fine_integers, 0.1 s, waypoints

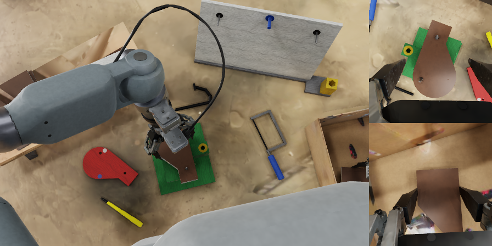R 107 -475 33, 12 41 -90, 96 -28 0, 64. L 275 31 215, -37 -15 -92, -39 92 0, 93. Camera 112 45 1191, 22 -5 -97, -21 -98 0
10676,-47481,3288,-22705,-16981,-5076,6424,27497,3083,21504,5376,-26825,1126,9315

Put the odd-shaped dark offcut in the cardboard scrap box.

10751,-47445,3297,-22723,-16972,-5073,8432,27236,2863,18319,5328,-26830,1139,9370
